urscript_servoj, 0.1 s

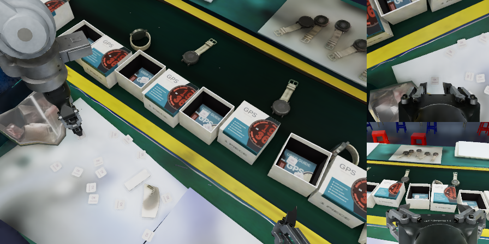R joints -88 40 19 135 59 -34 38, 432 -235 175, 82 9 -57, 11 -99 0, 102. L joints -46 -43 130 -108 -128 33 -20, 353 287 37, -1 -1 -100, -40 -92 1, 35. Camera 216 -123 646, 41 31 -86, 60 -80 0
servoj([-1.5324, 0.6953, 0.3254, 2.3584, 1.0357, -0.5960, 0.6712]) # right
rq_move(0) # right
servoj([-0.8072, -0.7525, 2.2672, -1.8895, -2.2338, 0.5679, -0.3449]) # left
rq_move(167) # left

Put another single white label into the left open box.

servoj([-0.8157, -0.7901, 2.3110, -1.8965, -2.2383, 0.5252, -0.3247]) # left
rq_move(166) # left
